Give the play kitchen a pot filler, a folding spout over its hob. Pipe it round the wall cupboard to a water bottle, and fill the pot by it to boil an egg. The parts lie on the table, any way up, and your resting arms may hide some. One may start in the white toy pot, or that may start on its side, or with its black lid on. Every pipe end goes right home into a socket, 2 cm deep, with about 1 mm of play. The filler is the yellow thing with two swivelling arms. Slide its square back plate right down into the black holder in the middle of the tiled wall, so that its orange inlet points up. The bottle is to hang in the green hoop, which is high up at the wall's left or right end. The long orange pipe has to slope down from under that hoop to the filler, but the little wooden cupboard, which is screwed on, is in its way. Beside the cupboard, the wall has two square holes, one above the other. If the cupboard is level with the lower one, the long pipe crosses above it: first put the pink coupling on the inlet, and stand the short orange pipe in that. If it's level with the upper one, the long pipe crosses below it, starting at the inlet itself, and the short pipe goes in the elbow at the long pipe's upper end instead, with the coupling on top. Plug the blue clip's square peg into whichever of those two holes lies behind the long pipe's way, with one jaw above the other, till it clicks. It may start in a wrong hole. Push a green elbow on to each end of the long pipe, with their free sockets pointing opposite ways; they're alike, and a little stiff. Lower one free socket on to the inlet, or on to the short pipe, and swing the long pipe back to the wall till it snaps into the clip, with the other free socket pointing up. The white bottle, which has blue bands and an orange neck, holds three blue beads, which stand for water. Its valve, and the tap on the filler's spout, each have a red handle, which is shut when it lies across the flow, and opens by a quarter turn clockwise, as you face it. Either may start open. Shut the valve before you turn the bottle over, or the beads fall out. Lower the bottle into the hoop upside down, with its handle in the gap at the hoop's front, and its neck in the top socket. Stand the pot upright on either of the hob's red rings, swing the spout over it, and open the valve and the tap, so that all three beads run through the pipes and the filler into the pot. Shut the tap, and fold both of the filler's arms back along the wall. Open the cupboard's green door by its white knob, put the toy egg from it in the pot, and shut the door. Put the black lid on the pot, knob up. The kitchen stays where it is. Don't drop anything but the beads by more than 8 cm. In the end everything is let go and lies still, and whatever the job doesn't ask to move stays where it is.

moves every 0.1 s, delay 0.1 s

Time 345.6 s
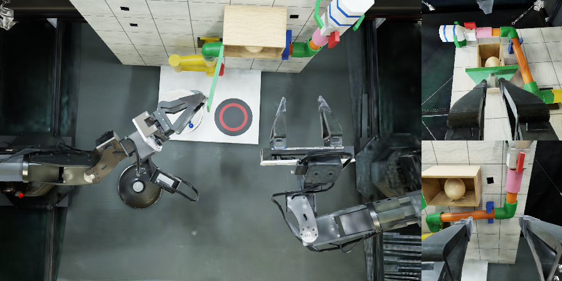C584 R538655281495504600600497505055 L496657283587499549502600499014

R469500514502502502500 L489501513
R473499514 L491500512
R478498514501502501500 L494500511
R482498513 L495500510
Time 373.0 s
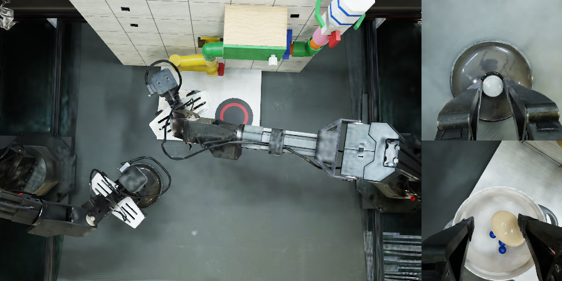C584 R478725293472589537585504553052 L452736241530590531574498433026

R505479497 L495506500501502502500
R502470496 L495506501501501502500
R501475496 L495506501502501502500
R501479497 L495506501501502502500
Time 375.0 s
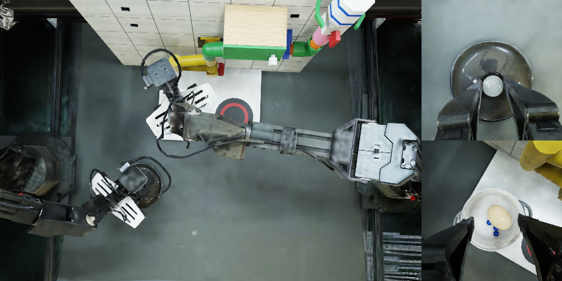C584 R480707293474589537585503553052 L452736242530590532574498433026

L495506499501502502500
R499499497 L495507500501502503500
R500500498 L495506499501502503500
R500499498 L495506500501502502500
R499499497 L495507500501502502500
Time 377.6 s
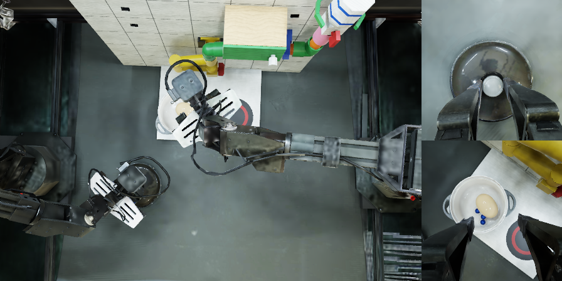C584 R494701288462582543577503563052 L451734242529590532574500433026

R529503491505493502500 L500490500
R530505491505493502500 L502485501
R536507492506491503500 L504478503500500500500
R541505491507489504500 L505472505500499500500
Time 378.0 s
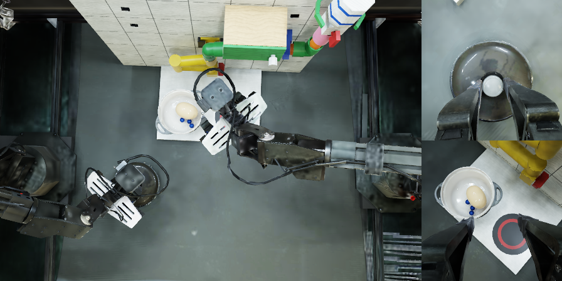C584 R507698286451575545570503572052 L452727243528590532575500433026

R530507493505492502500 L503481503
R531509494505492502500 L506480506501498500500
R536511493505491502500 L508476510
R542510493506490503500 L511470513500498500500
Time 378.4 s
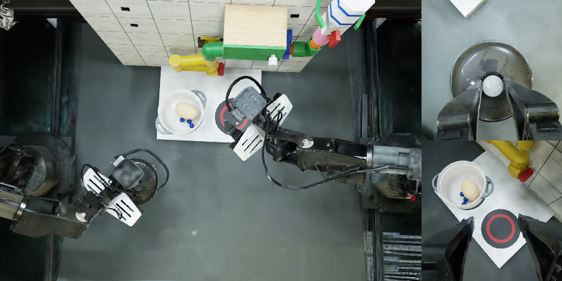C584 R516696285442569544562503578052 L453720246528590533576501435026

R531512496504493501500 L508479510
R529514498503494501500 L511482513500497500500
R532515498503494501500 L516480519500497500500
R534515497504493502500 L518479523500497499500
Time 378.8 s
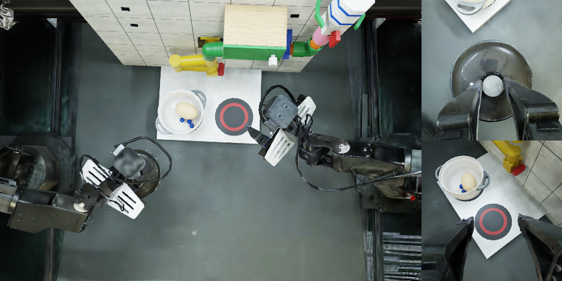C584 R526695283433561542555502584052 L456712252526590534579500438026

R528516498503495500500 L521483528500496499500
R521517498501496499500 L523486529500497499500
R517517498500497498500 L524490529500497500500
R511517499500499497500 L524497531500497500500
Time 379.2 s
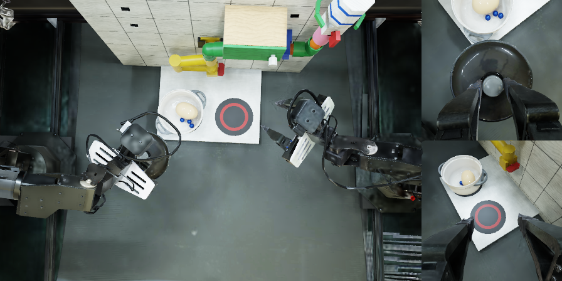C584 R534694282427555540549501587052 L464705264525590535583499444026

R507518500500500495500 L525501532500497500500
R504518500499500495500 L525503531500497499500
R504518500498500495500 L525508531500496499500
R503518500498500495500 L525513530500496499500
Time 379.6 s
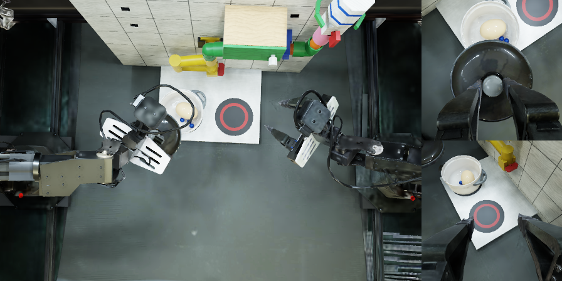C584 R534694282427555540549501587052 L471706276524590537586498449026

R504518500499501495500 L524514528500497500500
R504518501499501495500 L518510518
R504518500498501495500 L515510514501499500500
R503518500498500495500 L514511511
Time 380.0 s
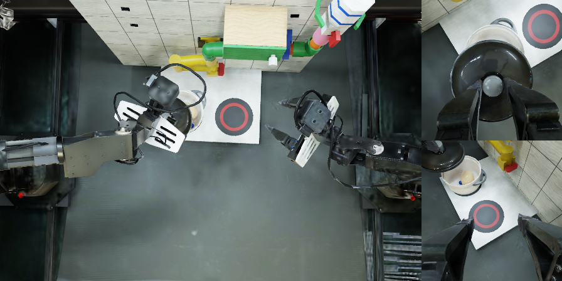C584 R535694283427555540549501587052 L475709283522590537588498452026

R503518499498500495500 L514511512501499499500
R503517500499501495500 L512510511
R503517501499501495500 L511508509
R503518500498501495500 L509507506
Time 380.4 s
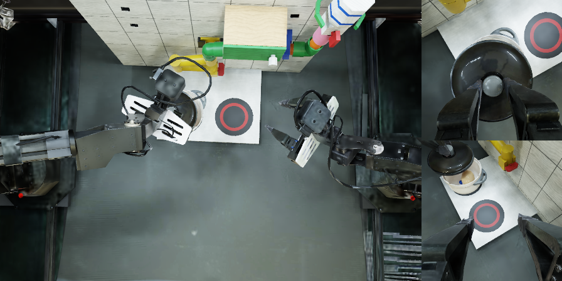C584 R535694283427555541549501587052 L478712287521590538589498455026

R503519500498501495500 L509506505500500499500
R503518499498500495500 L508507505
R502517500498500495500 L508508504501500500500
R503518499498500495500 L508508504
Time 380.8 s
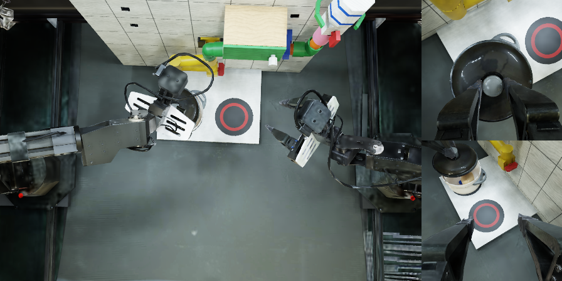C584 R535694282427555540549501587052 L479714289521590538590498456026

R503517500499501495500 L507505502
R503517500499501495500 L507503501
R502517500498501495500 L505502501
R502517500498500496500 L505502500
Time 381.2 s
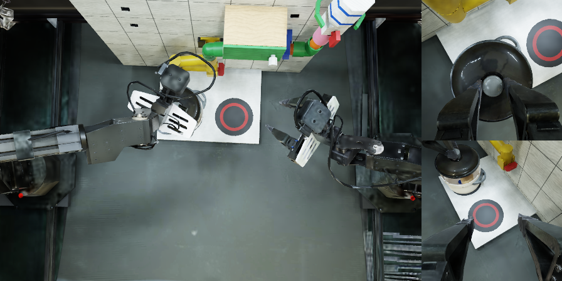C584 R535694283427555541549501587052 L479715290521590539590498456026

R502517500498500496500 L505502499
R502517500499500495500 L504503498
R504519500499501495500 L504503499
R503517501499501495500 L504503499
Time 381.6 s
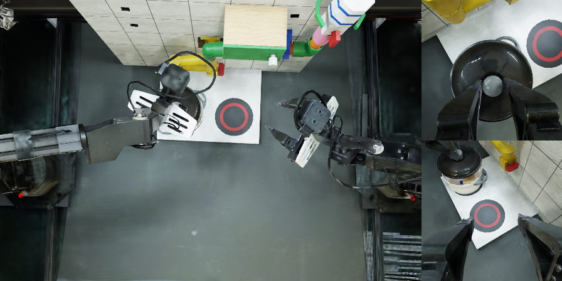C584 R535694283427555540549501587052 L479715290521590539590498456026

R503518500498500495500 L504503498
R503519500498501495500 L504503499
R503518500498501495500 L504503498
R503518500499501495500 L504503498
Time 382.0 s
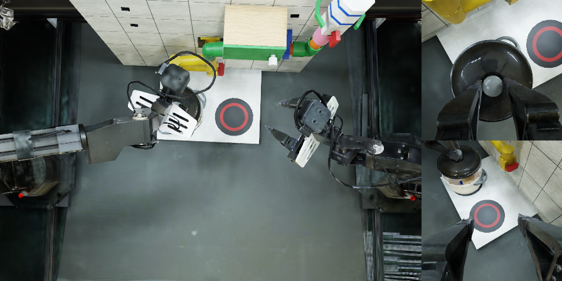C584 R535694283427555540549501587052 L479715290521590539590498456026

R503518500499500495500 L504502499
R503518500498500495500 L504502499
R503518499498500495500 L504503498
R503519500498501495500 L504503498
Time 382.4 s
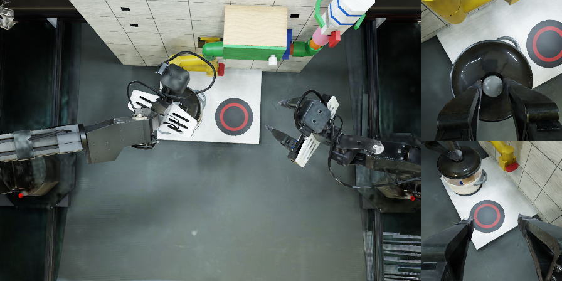C584 R535694282427555540548501588052 L479715290521590539590498456026

R504518500499501495500 L504503498
R504519500498501494500 L504503499
R503518500498501494500 L505502498
R503518500498500495500 L504501499
